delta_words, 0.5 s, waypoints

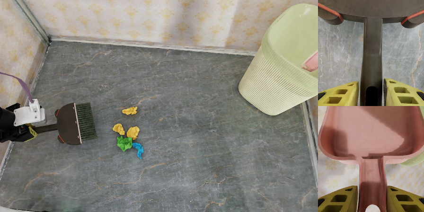R 403 365 292, -12 43 89, -59 69 -42, 25. L -406 637 181, 22 97 0, 33 -8 -94, 23. Camera 757, 0 92 39, 100 0 0

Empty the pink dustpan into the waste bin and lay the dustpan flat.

R right 10 up 32 away 13 tipaway 6 cw 1 tipright 6 close 25 L right 0 tipaway 0 close 23
